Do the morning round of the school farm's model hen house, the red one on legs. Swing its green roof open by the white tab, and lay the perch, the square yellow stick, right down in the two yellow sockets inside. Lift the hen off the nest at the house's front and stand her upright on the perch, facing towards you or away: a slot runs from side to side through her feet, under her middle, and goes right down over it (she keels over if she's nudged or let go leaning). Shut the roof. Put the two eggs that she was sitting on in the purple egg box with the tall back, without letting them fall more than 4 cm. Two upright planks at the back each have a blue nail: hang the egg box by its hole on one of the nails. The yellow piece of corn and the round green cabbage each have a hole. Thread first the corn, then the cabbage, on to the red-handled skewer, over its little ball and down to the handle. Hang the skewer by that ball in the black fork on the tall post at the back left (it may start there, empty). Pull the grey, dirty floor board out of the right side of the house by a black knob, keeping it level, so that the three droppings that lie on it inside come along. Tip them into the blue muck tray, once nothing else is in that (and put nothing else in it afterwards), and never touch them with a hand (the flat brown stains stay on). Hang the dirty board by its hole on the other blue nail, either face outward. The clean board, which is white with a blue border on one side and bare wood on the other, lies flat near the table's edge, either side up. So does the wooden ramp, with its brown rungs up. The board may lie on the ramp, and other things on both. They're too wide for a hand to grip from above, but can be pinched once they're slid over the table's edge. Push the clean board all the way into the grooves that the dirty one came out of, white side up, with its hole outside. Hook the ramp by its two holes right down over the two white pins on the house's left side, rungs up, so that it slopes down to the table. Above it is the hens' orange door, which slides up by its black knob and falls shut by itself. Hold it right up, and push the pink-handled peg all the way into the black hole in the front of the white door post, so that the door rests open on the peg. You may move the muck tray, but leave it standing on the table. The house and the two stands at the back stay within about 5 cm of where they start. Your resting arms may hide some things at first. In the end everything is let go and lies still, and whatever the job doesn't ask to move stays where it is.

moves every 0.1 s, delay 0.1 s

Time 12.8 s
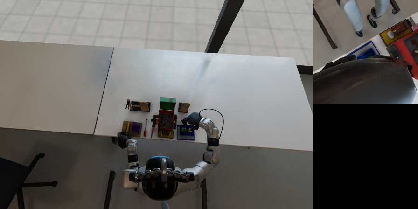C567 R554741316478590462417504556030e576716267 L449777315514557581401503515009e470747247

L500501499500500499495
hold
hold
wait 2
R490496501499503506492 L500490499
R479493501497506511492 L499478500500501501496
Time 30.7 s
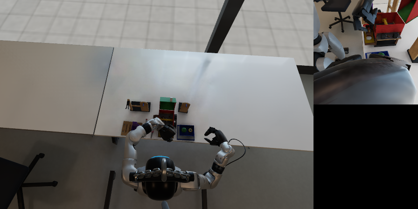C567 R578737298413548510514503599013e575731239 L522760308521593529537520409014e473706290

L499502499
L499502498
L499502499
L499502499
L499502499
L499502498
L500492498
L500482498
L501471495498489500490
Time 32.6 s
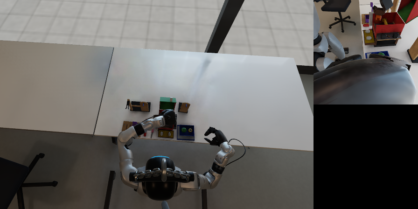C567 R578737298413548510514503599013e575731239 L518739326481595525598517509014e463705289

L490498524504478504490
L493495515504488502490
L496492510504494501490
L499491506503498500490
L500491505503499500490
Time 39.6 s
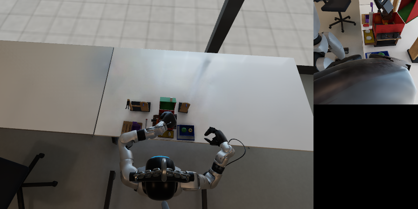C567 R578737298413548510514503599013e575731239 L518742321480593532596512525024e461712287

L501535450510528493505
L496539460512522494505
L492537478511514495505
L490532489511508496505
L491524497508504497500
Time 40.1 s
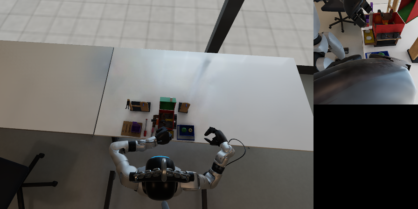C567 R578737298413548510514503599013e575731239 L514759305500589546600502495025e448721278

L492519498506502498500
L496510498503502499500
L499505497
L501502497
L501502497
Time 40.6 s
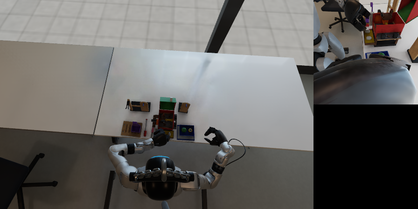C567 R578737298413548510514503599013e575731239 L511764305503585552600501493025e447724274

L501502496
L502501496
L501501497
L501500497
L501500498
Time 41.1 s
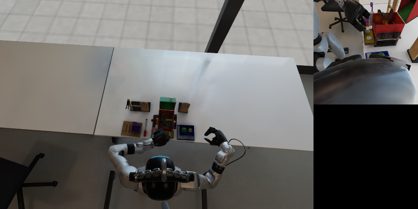C567 R578737298413548510514503599013e575731239 L511765305503585552600501493025e447724274

hold
hold
hold
L502505503
L503508506
L502510508
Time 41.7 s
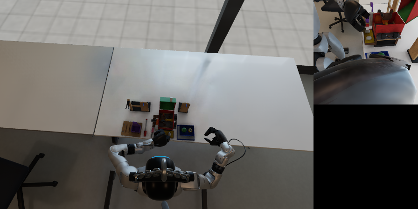C567 R578737298413548510514503599013e575731239 L512765305504585552600500492025e447724274

L501510507
L501507504
L500507504
L500508504
L500509505
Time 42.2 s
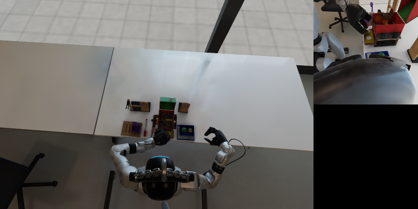C567 R578737298413548510514503599013e575731239 L512768307504585553600500492025e449726275

L500508504
L500505502499499500473
L500503501499499500473
L500502500500500500484
L500501501500500500488
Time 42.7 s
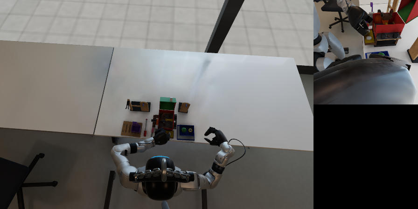C567 R578737298413548510514503599013e575731239 L512770308504585553600500492016e450727275

L500501500499500500488
L500501500499500500488
hold
hold
hold
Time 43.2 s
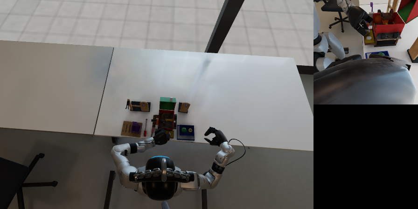C567 R578737298413548510514503599013e575731239 L513770308504585552600500492016e450727275

hold
L499490500
L499480499
L495474490503503497490
L491474482506506493490
L477480482508505492490
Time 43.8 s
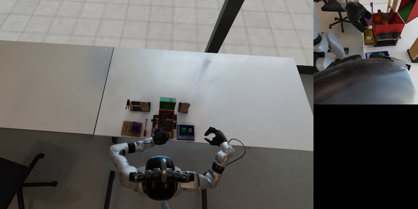C567 R578737298413548510514503599013e575731239 L511766307504586551600501491016e448724275

L469484485508504491490
L454493496509498492490
L444499506509493492490
L440503514510490493490
L439504519510488494490
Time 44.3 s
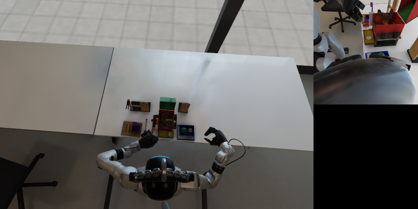C567 R578737298413548510514503599013e575731239 L490764304511579560599491493016e434718263

L447504516510490495490
L453503513509491496490
L464501509508493497490
L472500507506494498490
L483499504504496500490
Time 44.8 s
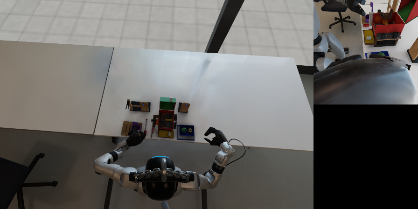C567 R578737298413548510514503599013e575731239 L472766311509571570599483504016e431718258

L492499502502498500490
L496498501
L497499500
L497499500
L497499500
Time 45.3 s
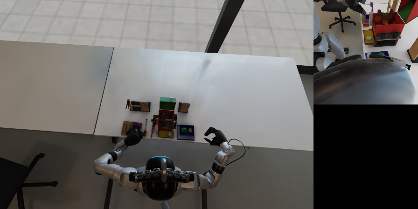C567 R578737298413548510514503599013e575731239 L469766312508570571598483506016e431719257

L497499500
L498500500
hold
hold
hold
hold
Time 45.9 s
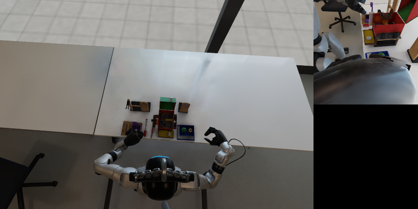C567 R578737298413548510514503599013e575731239 L469766312507569572598483506016e431718257

L500504504
L500508508
L500507508
L500506508
L500506508
L501506508
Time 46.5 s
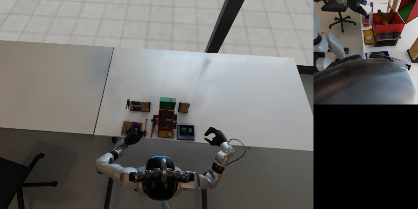C567 R578737298413548510514503599013e575731239 L469769314507570571598483507016e433721259

L500505508
L500504507501501500490
L500504507
L500504507
L501502505
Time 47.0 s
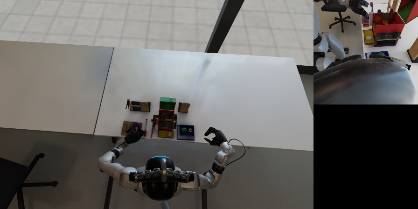C567 R578737298413548510514503599013e575731239 L469772317508569572598483506016e435723260

L501500504
L501499502
L502499502
L502499502
L502499502
hold
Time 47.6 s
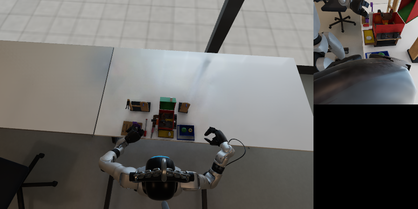C567 R578737298413548510514503599013e575731239 L469772317508569572598483506016e436724261

hold
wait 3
L500500500500500500516
L500500500499500500516
L500500500500500500512
L500500500500500500508
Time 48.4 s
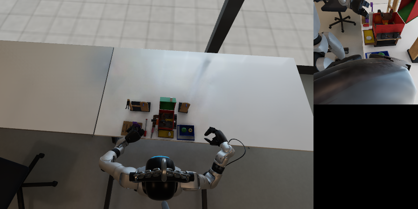C567 R578737298413548510514503599013e575731239 L469772318508569572598483505018e436724261

L499500500500500500506
L499500499500500501506
L499500500500500500505
L500500500500500500505
L500490494500500500505
L500480489500500500505
L506476486500502500508
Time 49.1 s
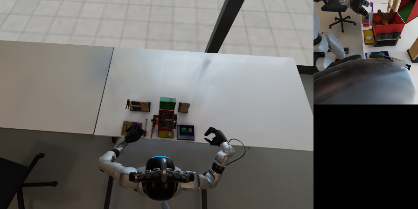C567 R578737298413548510514503599013e575731239 L468770317507569572598484506021e435723261

L512478486499503499508
L526487485498506500507
L538493484497509500506
L555495482495512502506
L565495480493513504505
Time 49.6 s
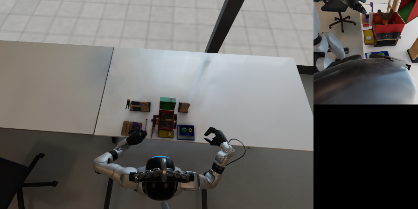C567 R578737298413548510514503599013e575731239 L476763311511571570599484501024e432717260

L573496478490513506505
L573497479488511508505
L568500484485508508505
L562504489484505508505
L549510496484502507505e535518524
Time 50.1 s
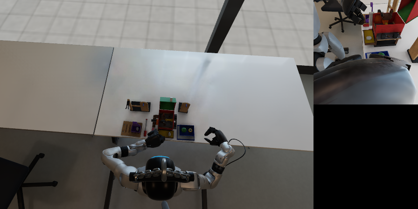C567 R578737298413548510514503599013e575731239 L507761303514582556599492487025e440721270

L538513503485499505500e534516518
L524511508489497503500
L517508508492497502500
L508503505496498501500
L504499503
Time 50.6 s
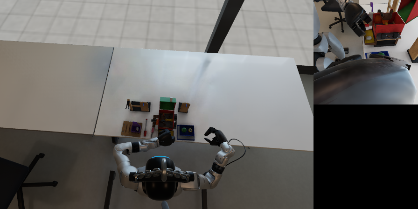C567 R578737298413548510514503599013e575731239 L520766303508591540599497489025e453727276

L503497501
L503496501
L503496501
L503496501
L503497500
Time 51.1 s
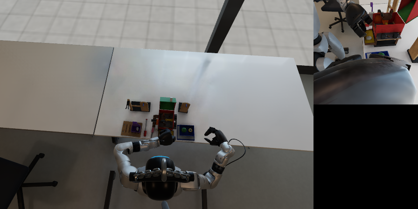C567 R578737298413548510514503599013e575731239 L521766304507592539599497489025e454727277

L503498499
L502498499
hold
hold
hold
hold
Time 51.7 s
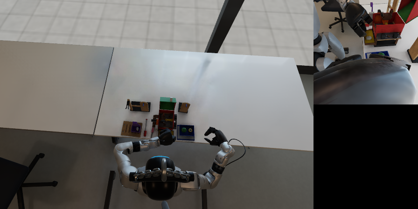C567 R578737298413548510514503599013e575731239 L521765304507592539599497489025e454727277

L505502505
L510503508
L510505510
L505508509
L502509507
L501509506
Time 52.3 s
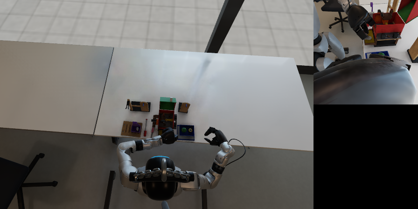C567 R578737298413548510514503599014e575731239 L525766306508592539599496489025e458727278

L500507504
L500509503
L499510502
L499510501
L498508500500501501473
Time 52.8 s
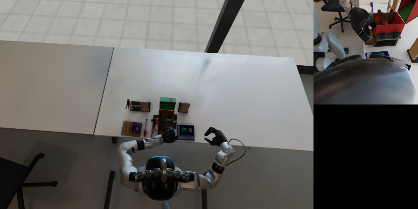C567 R578737298413548510514503599014e575731239 L526769308508591540599496489025e460728278

L499506499500501501473
L499505499500501501484
L498504499500500501489
L498504498499500501489
L498504498499500501489
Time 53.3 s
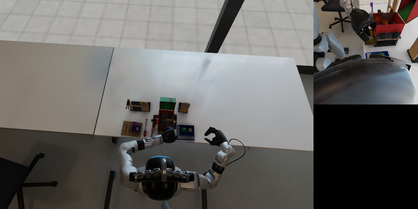C567 R578737298413548510514503599014e575731239 L526770308508591540599496489015e460728278

L499504498
L499504498
L498504499
L498503499
L498503499
L498503498
L499503498
L499503498
L499503498
L498493498
L498483498
L492478494501500499490
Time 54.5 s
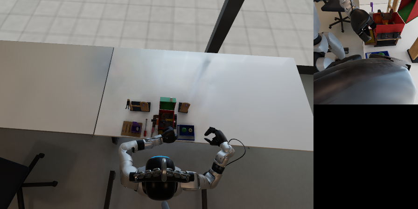C567 R578737298413548510514503599014e575731239 L525769307507592539599497489015e459728278

L485474495503498497490
L468472490506496496490
L457471485508495496490
L446475487511494497490
L444479492513495498490
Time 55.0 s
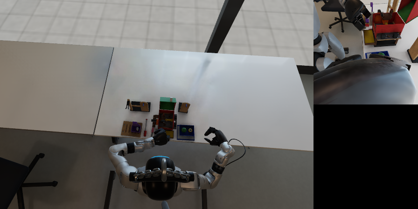C567 R578737298413548510514503599014e575731239 L509763303502591542600500495015e445723273

L442490503515495500490
L443499512516495501490
L445504518516493502490
L444506521516491504490
L451502518514491503490
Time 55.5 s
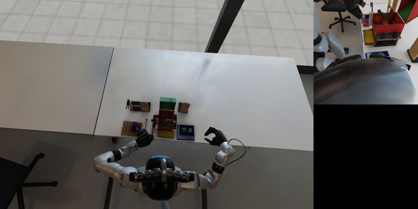C567 R578737298413548510514503599014e575731239 L484764305495583556600502505015e432716261

L457500515513492503490e496501486
L468497511510494502490e497502488
L475495510508495502490
L487492509506497501490
L492494506504498501490
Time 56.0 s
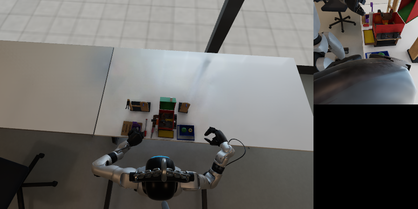C567 R578737298413548510514503599014e575731239 L468767311486574565598504517015e430717255

L496495504503499500490
L497496503
L497495503
L498495503
L498497502
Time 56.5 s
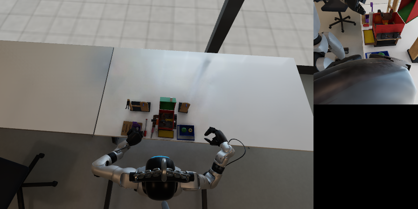C567 R578737298413548510514503599014e575731239 L467766311485573567598504518015e430717255

L499498501
hold
hold
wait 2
L498504504
L497509508
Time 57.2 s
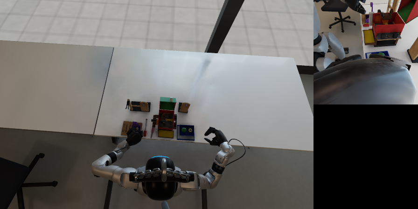C567 R578737298413548510514503599014e575731239 L466766312485572568598504518015e430717255

L497508507
L498507507
L499506507
L499507508
L498506507
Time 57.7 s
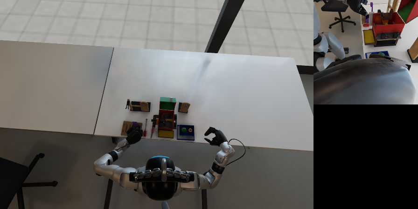C567 R578737298413548510514503599014e575731239 L466769314484572568598504518015e431719256

L498506507
L499506507
L499505507
L499503505
L500501503
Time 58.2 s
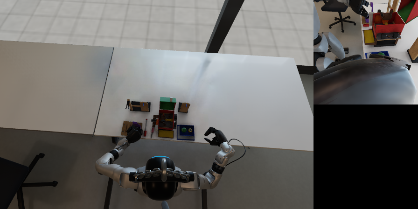C567 R578737298413548510514503599014e575731239 L465772317484572568598505518015e433721258

L501499502
L502499502
L502499502
L502499502
hold
hold
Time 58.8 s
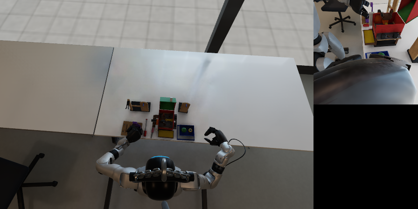C567 R578737298413548510514503599014e575731239 L465772317484572568598504518015e433722258

hold
L500500500500500500517
L500500500500500500517
L500500500500500500513
L500500500500500500508
L500500500500500500507
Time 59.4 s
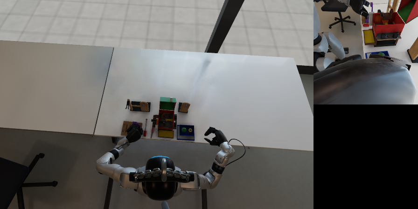C567 R578737298413548510514503599014e575731239 L465772318485572568598504518019e433721258

L500500500500500500506
L500500500500500500505
L500500500500500500505
L502492493500500500505
L504484485500500500505
L509479482499499498509
L512479483499498496509
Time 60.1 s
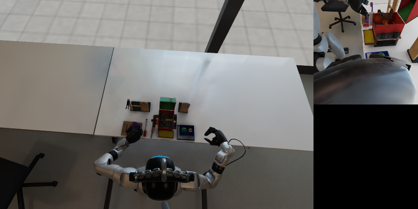C567 R578737298413548510514503599014e575731239 L465768315484572567598504519021e431719257

L516477492496491487508
L518475499494484480507
L519470505490475470506
L517466508489470464505
L509467509486467459505
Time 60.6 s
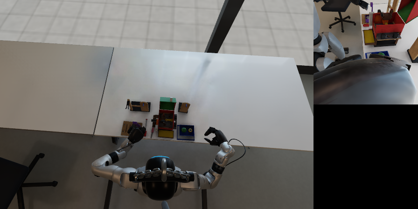C567 R578737298413548510514503599014e575731239 L472757314490581557590482541025e430717255

L501470510485466458505
L491480510480467459505
L487487511476470460505
L484496512472475464500
L486502512470479467500
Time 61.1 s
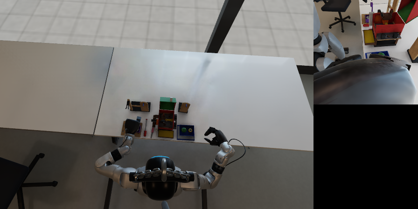C567 R578737298413548510514503599014e575731239 L472746320521593530539464584026e432720258

L488505511472484475500e508505513
L491507509475488480500
L492505507482491486500
L492503505487493490500
L496501503493497495500
